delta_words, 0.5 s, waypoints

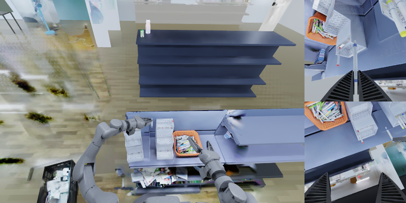R 297 763 421, -7 36 93, -95 -32 5, 119. L 4 882 657, 66 51 55, -64 -1 77, 8. Camera 1309, 1 71 70, 100 -2 0

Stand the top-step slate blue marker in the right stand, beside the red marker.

L right 159 down 4 away 35 cw 2 tipright 1 close 5
